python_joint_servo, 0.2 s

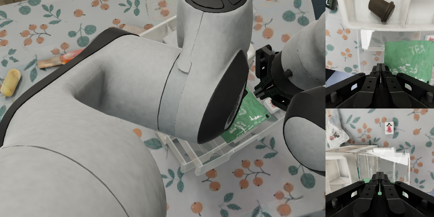R joints 24 -32 -26 -166 -12 149 39, 386 -221 223, 24 13 -96, -93 -25 -26, 2. L joints -12 -1 -31 -134 -9 132 -98, 350 -111 220, -8 -8 -99, 27 -96 5, 1. Camera 118 39 876, 39 -11 -91, -26 -97 0
right.servo_j([0.418, -0.562, -0.458, -2.893, -0.217, 2.609, 0.688])
right.gripper.move(0.002)
left.servo_j([-0.211, -0.026, -0.548, -2.331, -0.163, 2.298, -1.710])
left.gripper.move(0.001)

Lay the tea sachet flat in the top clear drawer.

right.servo_j([0.439, -0.542, -0.461, -2.903, -0.201, 2.641, 0.694])
right.gripper.move(0.000)
left.servo_j([-0.212, -0.001, -0.548, -2.325, -0.156, 2.331, -1.706])
left.gripper.move(0.000)
